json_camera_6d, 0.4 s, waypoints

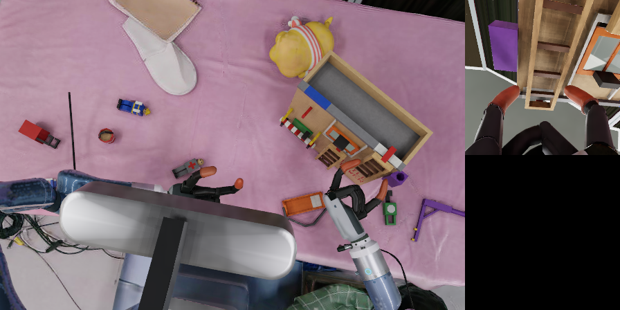R 279 37 866, 60 -80 -11, -75 -60 28, 56, tips 29 93 126, 23 140 141, 4 69 73, -14 77 67, -32 79 67. L -14 45 858, 67 -52 -53, 73 35 58, 60, tips -17 84 130, -3 136 152, 7 71 81, 25 77 72, 45 80 77. Camera 1111, 0 -18 -98
{"right": {"position": [0.279, 0.037, 0.866], "rotation": [0.286, 0.080, 0.955, -0.750, -0.601, 0.276], "gripper": 0.056, "thumb": [0.029, 0.093, 0.126], "index": [0.023, 0.140, 0.141], "middle": [0.004, 0.069, 0.073], "ring": [-0.014, 0.077, 0.067], "little": [-0.032, 0.079, 0.067]}, "left": {"position": [-0.014, 0.045, 0.858], "rotation": [0.114, 0.779, -0.616, 0.733, 0.353, 0.582], "gripper": 0.060, "thumb": [-0.017, 0.084, 0.130], "index": [-0.003, 0.136, 0.152], "middle": [0.007, 0.071, 0.081], "ring": [0.025, 0.077, 0.072], "little": [0.045, 0.080, 0.077]}}

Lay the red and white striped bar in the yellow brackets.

{"right": {"position": [0.263, 0.052, 0.852], "rotation": [0.283, 0.081, 0.956, -0.752, -0.600, 0.273], "gripper": 0.030, "thumb": [0.029, 0.097, 0.122], "index": [0.023, 0.134, 0.140], "middle": [0.004, 0.069, 0.073], "ring": [-0.014, 0.077, 0.067], "little": [-0.032, 0.079, 0.067]}, "left": {"position": [-0.014, 0.045, 0.857], "rotation": [0.114, 0.779, -0.616, 0.733, 0.353, 0.582], "gripper": 0.066, "thumb": [-0.017, 0.084, 0.129], "index": [-0.003, 0.135, 0.152], "middle": [0.007, 0.071, 0.081], "ring": [0.025, 0.077, 0.072], "little": [0.045, 0.080, 0.077]}}
